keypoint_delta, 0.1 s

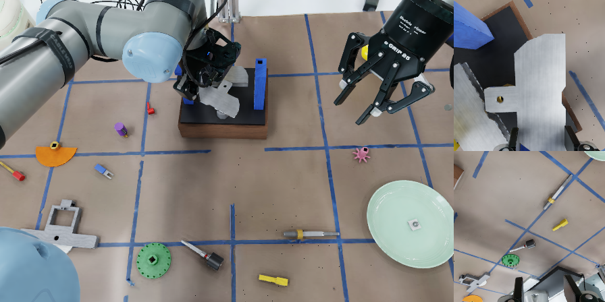R 171 451 279, -42 84 -35, 61 -2 -79, 43. L -92 645 459, 1 100 0, -51 0 -86, 48. Camera 802, -5 91 42, 100 5 0

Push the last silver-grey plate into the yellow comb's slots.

R500500500497500504503500497 L502499508514500506487500494
